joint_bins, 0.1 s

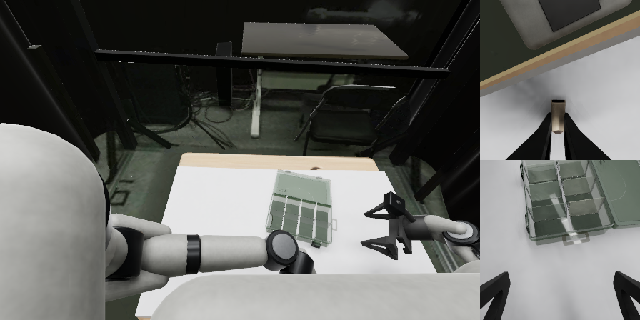R joints 44 59 34 -121 19 3 -65, 367 -290 103, 33 68 -66, 90 -43 0, 90. L joints -22 18 -84 -98 -81 -33 -73, 220 -86 12, 1 -1 -100, 44 90 0, 11. Torso joints 616. Base. Camera 63 58 685, 69 -1 -72, -1 -100 1

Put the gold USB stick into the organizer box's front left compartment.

128 128 128 128 128 128 128 253 128 129 128 125 128 128 127 18 128 128 128 128
